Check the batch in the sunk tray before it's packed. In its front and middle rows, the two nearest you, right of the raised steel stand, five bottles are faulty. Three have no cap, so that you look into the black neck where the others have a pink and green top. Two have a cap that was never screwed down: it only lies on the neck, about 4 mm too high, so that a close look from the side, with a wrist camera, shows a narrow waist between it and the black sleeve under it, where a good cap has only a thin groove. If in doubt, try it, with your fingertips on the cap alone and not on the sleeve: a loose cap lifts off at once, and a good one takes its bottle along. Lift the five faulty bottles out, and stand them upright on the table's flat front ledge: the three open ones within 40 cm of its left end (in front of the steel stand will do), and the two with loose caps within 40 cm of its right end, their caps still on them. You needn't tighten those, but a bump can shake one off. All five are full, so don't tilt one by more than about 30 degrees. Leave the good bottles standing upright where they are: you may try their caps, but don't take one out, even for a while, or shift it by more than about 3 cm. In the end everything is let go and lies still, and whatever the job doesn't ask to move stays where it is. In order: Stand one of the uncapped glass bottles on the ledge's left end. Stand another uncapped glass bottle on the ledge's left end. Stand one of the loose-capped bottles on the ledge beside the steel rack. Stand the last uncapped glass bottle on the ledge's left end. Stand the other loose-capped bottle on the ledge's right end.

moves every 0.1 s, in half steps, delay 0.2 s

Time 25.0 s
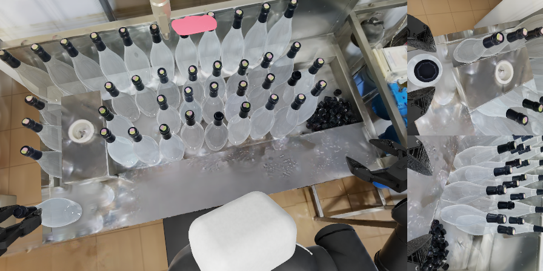C573 R614688297456559568584501554093e618699200 L383678252506586551599502486058e410624149

hold
hold
L500476490
L498450481
L490416469
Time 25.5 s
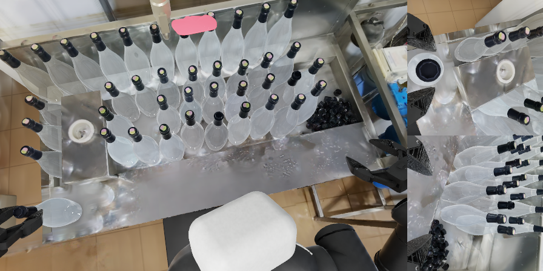C573 R614688297456559568584501554093e618699200 L384678251508586550599500485060e411622148

L490396461
L487404464
L487424473
L493460486
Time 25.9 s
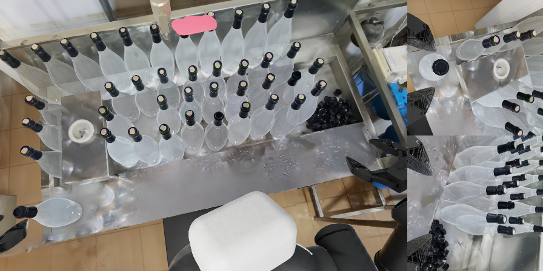C573 R614688297456559568584501554093e618699200 L383660244508586550599500485060e416617147

L495486495
hold
hold
hold
